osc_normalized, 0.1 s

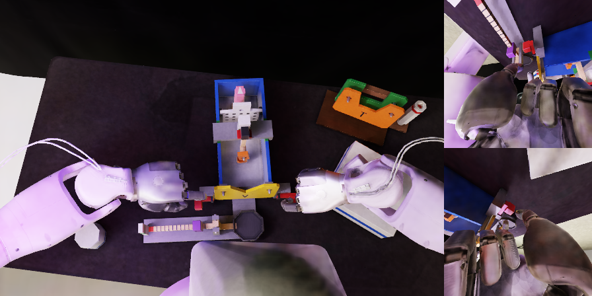R 344 -122 107, 15 20 -97, -3 -98 -20, 28, tips -56 -76 196, -50 -109 196, -28 -77 100, -9 -79 93, 10 -87 83. L 317 130 151, 1 -39 -92, 50 -79 34, 20, tips -47 81 195, -46 108 194, -23 75 103, -3 77 97, 16 85 87. Camera 180 48 1045, 29 2 -96, 8 -100 0

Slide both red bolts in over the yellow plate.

[0.003, -0.002, 0.000, 0.007, 0.009, -0.015, 0.39, 0.000, 0.000, 0.000, 0.000, 0.000, 0.000, 0.000, 0.000, 0.000, 0.000, 0.000, 0.000, 0.000, 0.000, 0.000, -0.006, -0.015, -0.130, 0.090, -0.075, -0.154, 0.53, 0.000, 0.000, 0.000, 0.000, 0.000, 0.000, 0.000, 0.000, 0.000, 0.000, 0.000, 0.000, 0.000, 0.000, 0.000]
